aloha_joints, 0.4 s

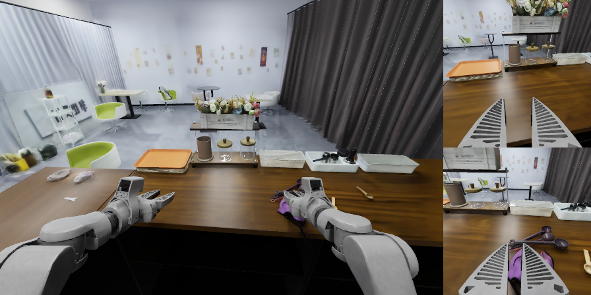R joints -64 -1 2 -141 0 -64 1, 598 -240 115, 89 0 -46, 0 -100 0, 26. L joints 67 13 -16 -149 -11 68 -21, 558 240 160, 87 -23 -44, -26 -97 0, 52. Base. Camera 55 22 609, 89 1 -46, 0 -100 -2
[1.176, 0.230, -0.285, -2.593, -0.190, 1.180, -0.373, 0.43, -1.115, -0.013, 0.029, -2.464, 0.007, -1.124, 0.026, 0.21, 0.000, 0.000, 0.000]

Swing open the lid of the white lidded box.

[1.176, 0.230, -0.285, -2.593, -0.190, 1.180, -0.373, 0.44, -1.115, -0.013, 0.029, -2.463, 0.007, -1.124, 0.026, 0.22, 0.019, -0.007, 0.000]
